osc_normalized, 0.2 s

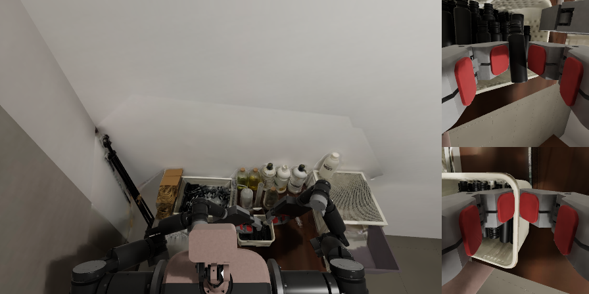R 375 -274 85, 5 37 -93, -2 -93 -37, 8. L 323 -182 124, 7 -61 -79, 0 -79 61, 17. Camera -126 -27 1223, 69 2 -73, 0 -100 -2

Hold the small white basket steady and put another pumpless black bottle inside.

[0.000, 0.000, 0.000, 0.000, 0.000, 0.000, 0.86, 0.003, -0.035, -0.121, 0.004, 0.001, 0.002, 0.69]
